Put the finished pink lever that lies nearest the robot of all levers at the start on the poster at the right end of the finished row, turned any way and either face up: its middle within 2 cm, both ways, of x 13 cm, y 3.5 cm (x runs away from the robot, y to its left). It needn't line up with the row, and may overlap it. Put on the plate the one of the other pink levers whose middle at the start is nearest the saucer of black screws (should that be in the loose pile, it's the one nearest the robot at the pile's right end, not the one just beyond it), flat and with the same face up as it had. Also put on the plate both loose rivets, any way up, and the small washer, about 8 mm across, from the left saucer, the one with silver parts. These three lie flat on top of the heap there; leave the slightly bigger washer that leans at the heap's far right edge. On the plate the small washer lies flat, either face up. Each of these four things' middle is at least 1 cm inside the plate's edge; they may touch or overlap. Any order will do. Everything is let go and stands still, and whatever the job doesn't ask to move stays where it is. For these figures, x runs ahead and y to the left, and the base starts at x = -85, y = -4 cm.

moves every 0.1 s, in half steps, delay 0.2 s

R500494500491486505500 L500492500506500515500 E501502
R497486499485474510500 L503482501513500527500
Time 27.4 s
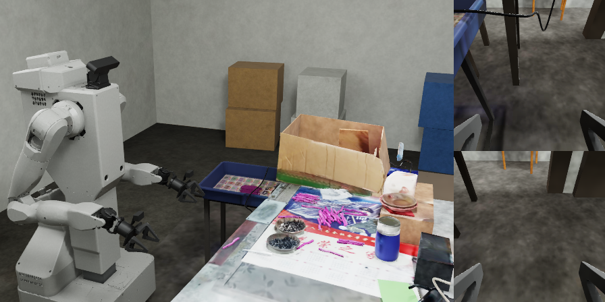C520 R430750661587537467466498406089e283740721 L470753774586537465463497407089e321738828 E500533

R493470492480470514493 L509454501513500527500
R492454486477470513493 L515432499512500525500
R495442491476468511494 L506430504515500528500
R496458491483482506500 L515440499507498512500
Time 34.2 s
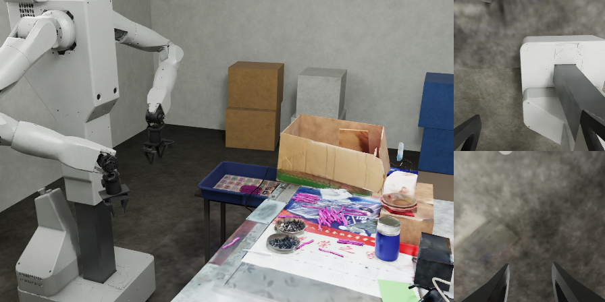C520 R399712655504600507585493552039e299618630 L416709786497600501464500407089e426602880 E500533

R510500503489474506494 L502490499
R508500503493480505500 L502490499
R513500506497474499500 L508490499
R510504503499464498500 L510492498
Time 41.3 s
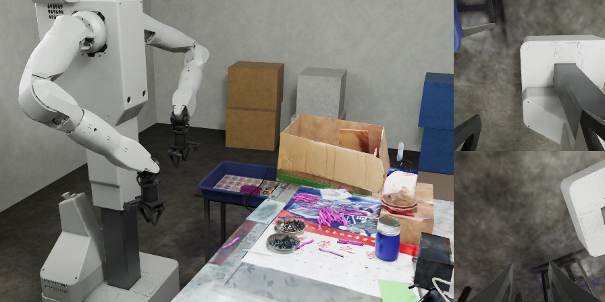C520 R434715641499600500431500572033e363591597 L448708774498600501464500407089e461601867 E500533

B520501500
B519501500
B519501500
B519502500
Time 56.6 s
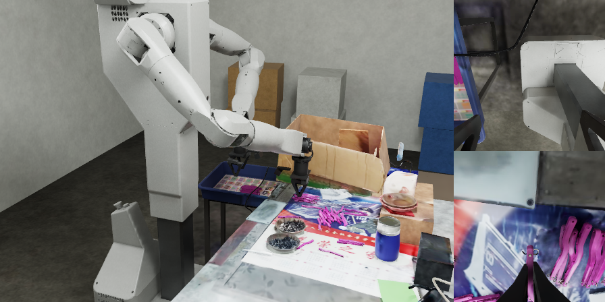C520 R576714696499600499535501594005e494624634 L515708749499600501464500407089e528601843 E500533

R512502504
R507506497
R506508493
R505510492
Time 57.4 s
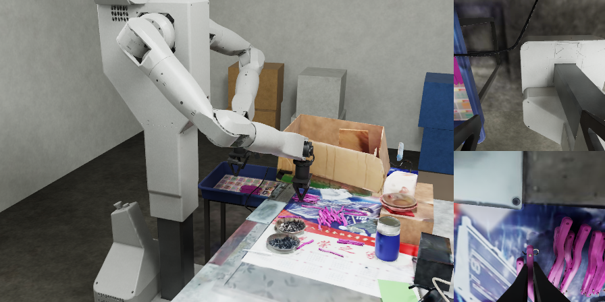C520 R577718699500600499536501593005e495626639 L515708749499600501464500407089e528601843 E500533

R504494494
R503494497
R503494497
R503494497
R503494497
R503494497
R503494497
R501496497
hold
hold
hold
hold
R500496500
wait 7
R499508503500504500496
R497516503500506500496
R494518507501506502496
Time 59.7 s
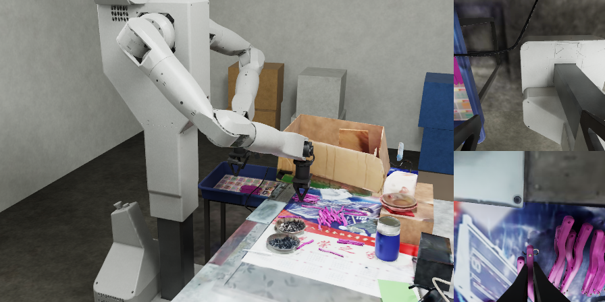C520 R578718698500600498536502593005e495626639 L515708749499600501464500407089e528601843 E500533

R493516509503504501496
R497512508
R500512504
R501514502
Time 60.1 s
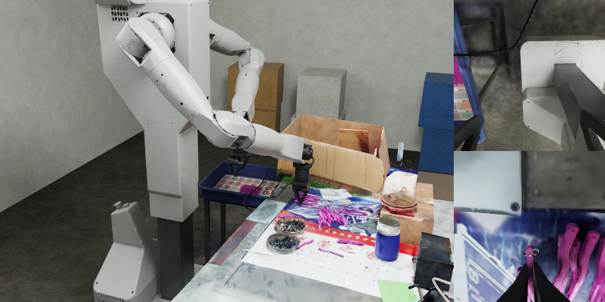C520 R577721698499600498538502592005e495627641 L515708749499600501464500407089e528601843 E500533

R500512504
R498506505500500500514
R498500505500500500510
R497498503500500500507
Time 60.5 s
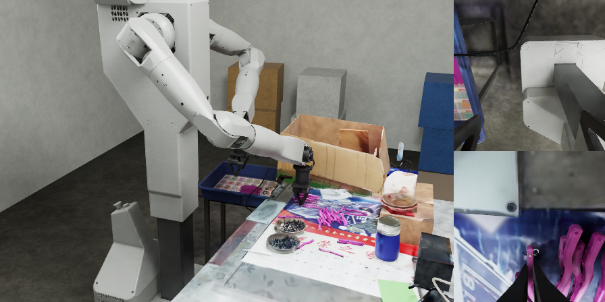C520 R577723698500600498539502592007e495628642 L515708749499600501464500407089e528601843 E500533

hold
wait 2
R498478501502506499500
R498456501500512500500
R489442472502522499500
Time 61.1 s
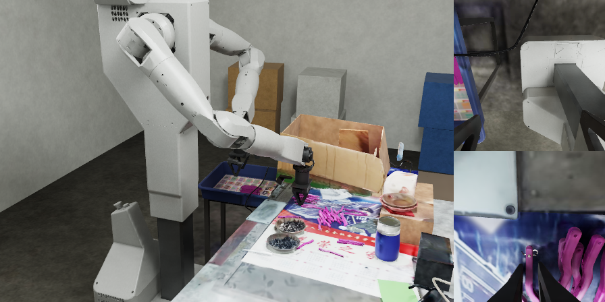C520 R577722699500600498540502592014e494628640 L515708749499600501464500407089e528601843 E500533

R480444435500530500500
R474464409498532501507
R469484407498528501507
R467488425500524500500
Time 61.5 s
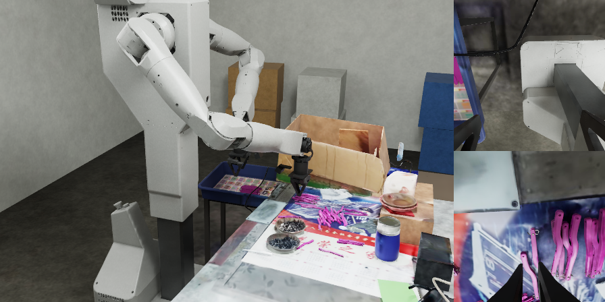C520 R575710692501600499556500583016e490627632 L515708749499600501464500407089e527601843 E500533

R466488434501526502500
R471486430501528502500
R476484432500526500500
R473488429500526500500
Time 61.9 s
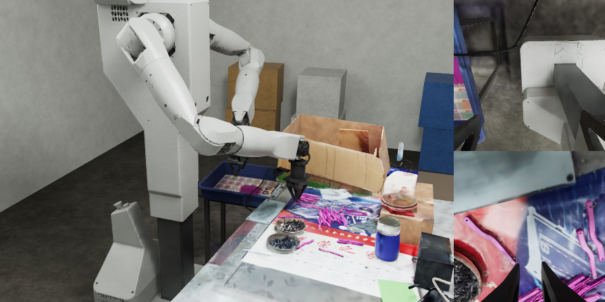C520 R569708678500600499570501571020e482627620 L515708749499600501464500407089e527601843 E500533

R469494424498528501500
R468498427499528503500
R469500428501528502500
R469500428500528500500
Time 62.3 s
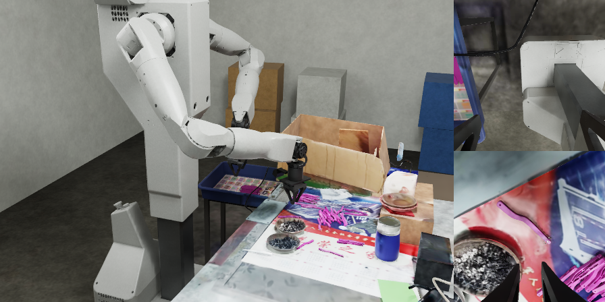C520 R565707665500600499582501557020e474626612 L515708749499600501464500407089e527601843 E500533

R472500432500524500500
R474502437500524500500
R478502448500524500500e462502484
R482502458500522500500e468504489
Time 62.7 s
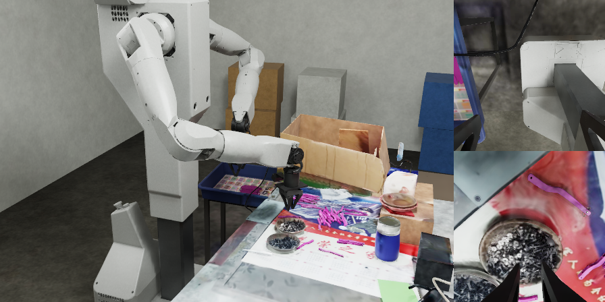C520 R560707652500600499591501541020e466626606 L515708749499600501464500407089e527601843 E500533

R485506478501512502500
R488514490501510502500
R494516489500512500500
R494518489500512500500
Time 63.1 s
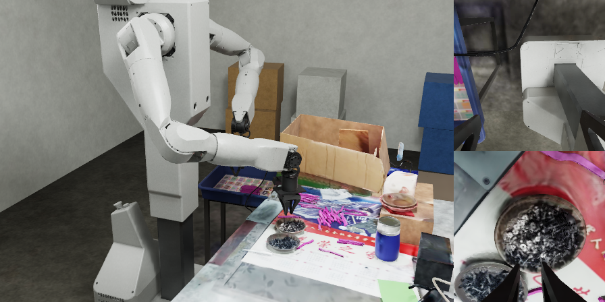C520 R558707646500600499595500531020e461627604 L515708749499600501464500407089e527601843 E500533

R496516495500506500500
R499512498
R500508500
R501508502
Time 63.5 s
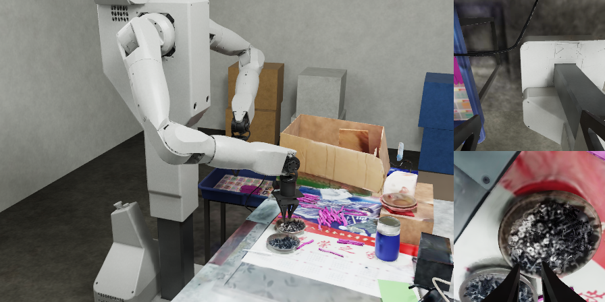C520 R556711644499600498597501526020e460628605 L515708749499600501464500407089e527601843 E500533

R501510504
R501510502
R501508502
R501504502
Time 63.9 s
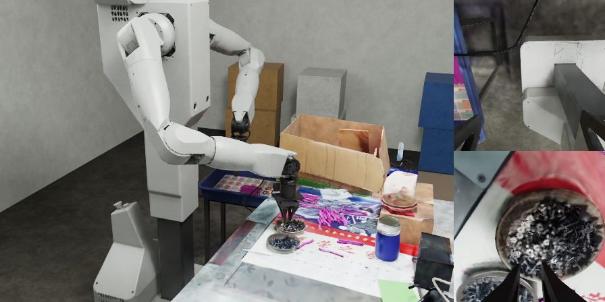C520 R557713644500600498597501525020e460628605 L515708749499600501464500407089e527601843 E500533

hold
hold
hold
R498504501
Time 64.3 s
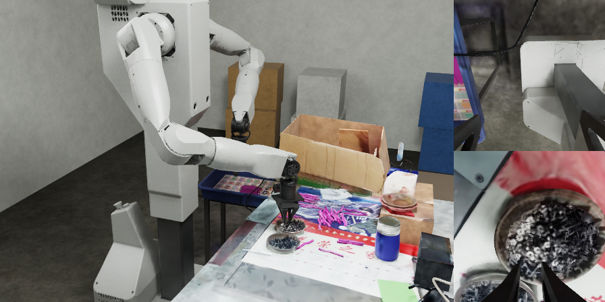C520 R557714644500600499597501525020e460628606 L515708749499600501464500407089e527601843 E500533

R497508497
R497510497
R497510499
R501508502
R501508502
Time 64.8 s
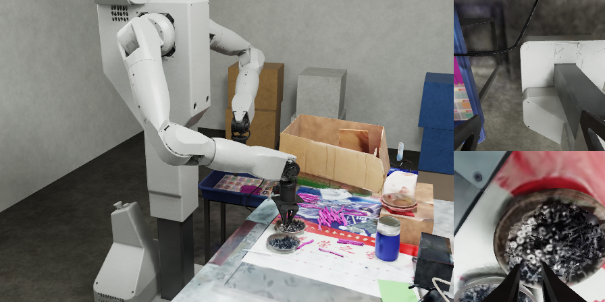C520 R556716643500600498597501525020e460629606 L515708749499600501464500407089e527601843 E500533

R501508502
R498508501
R498508501
R500508500
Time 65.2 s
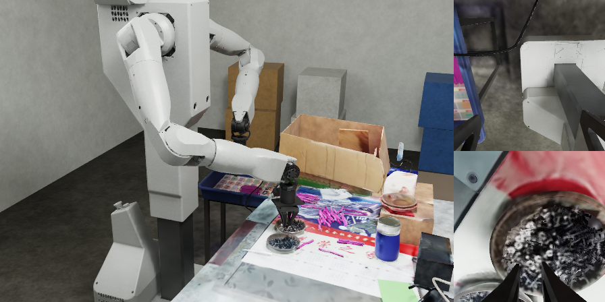C520 R557718643500600499597500525020e460629607 L515708749499600501464500407089e527601843 E500533

R500508500
R500504500
R499502503
R500502500
